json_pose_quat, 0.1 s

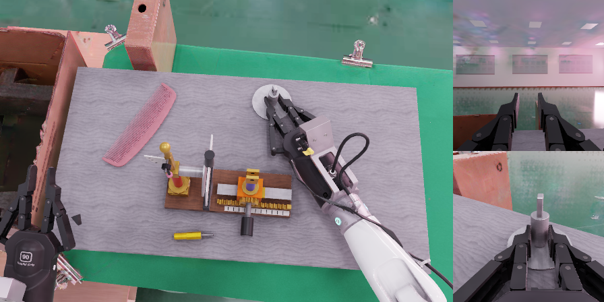R 634 -59 186, 85 50 -17, 51 -86 0, 19. L 404 294 346, 94 -4 34, -4 -100 0, 24. Camera 232 3 990, 34 3 -94, 8 -100 0
{"right": {"position": [0.634, -0.059, 0.186], "rotation": [0.171, -0.739, -0.201, -0.619], "gripper": 0.019}, "left": {"position": [0.404, 0.294, 0.346], "rotation": [0.018, 0.572, -0.012, 0.820], "gripper": 0.024}}

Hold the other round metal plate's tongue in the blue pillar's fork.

{"right": {"position": [0.634, -0.058, 0.188], "gripper": 0.000}}
